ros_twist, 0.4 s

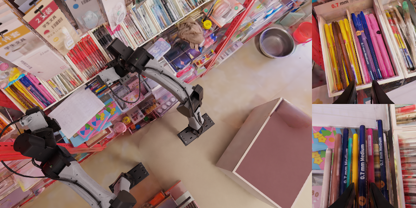R 413 7 35, 27 65 -71, 93 2 36, 17. L 426 299 98, 93 -6 -36, -15 -97 -21, 18. Camera 62 7 802, 18 -13 -98, -59 -81 0

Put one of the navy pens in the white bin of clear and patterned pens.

right_twist: {linear: {x: 0.006, y: 0.002, z: -0.016}, angular: {x: 0.00, y: 0.03, z: 0.01}}
right_gripper: {position: 0.017}
left_twist: {linear: {x: 0.000, y: 0.000, z: 0.000}, angular: {x: 0.00, y: 0.00, z: 0.00}}
left_gripper: {position: 0.017}
